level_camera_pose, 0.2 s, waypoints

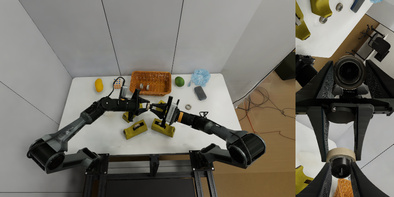R 16 695 366, -93 3 37, 25 -71 66, 23. L -22 691 377, 77 57 29, 27 -70 66, 40. Camera 974, -1 86 52, 100 2 0
R504674341407503537525429566023 L495673344577557529527430566040

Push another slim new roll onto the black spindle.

R504674341407502537524429566000 L497673344586548515528430566033
